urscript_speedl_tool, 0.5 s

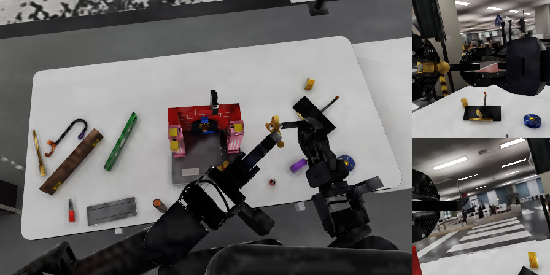R 256 683 296, -23 2 97, -24 97 -8, 14. L 161 656 250, 68 24 70, -26 96 -8, 14. Camera 925, 0 93 36, 100 0 0

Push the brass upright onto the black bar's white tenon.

speedl(in_tool([0.001, 0.000, 0.000, -0.01, 0.02, 0.01]), a=5) # right
rq_move(255) # right
speedl(in_tool([-0.003, 0.002, 0.004, 0.00, 0.00, 0.00]), a=5) # left
rq_move(255) # left
